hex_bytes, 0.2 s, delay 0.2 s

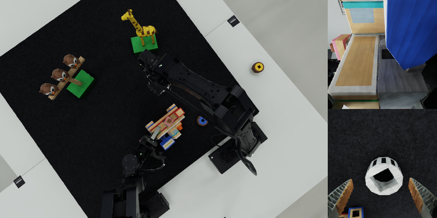R -7 773 160, -6 100 0, 68 4 73, 77. L -33 768 -50, 52 24 82, -20 97 -16, 62. Camera 833, 0 100 6, 100 0 0

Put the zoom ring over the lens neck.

7FD8047FC80080080024F8008008008008008008B4
